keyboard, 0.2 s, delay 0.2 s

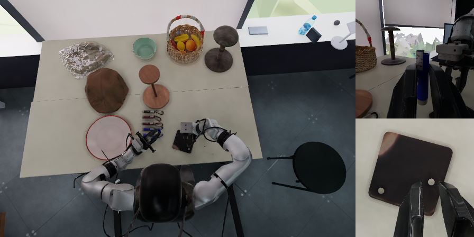R 55 941 212, -50 86 -2, 1 3 100, 17. L -85 836 197, 75 -26 61, 63 1 -77, 12. Camera 989, 1 95 30, 100 -1 0

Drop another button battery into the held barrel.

R> r2 L> x12
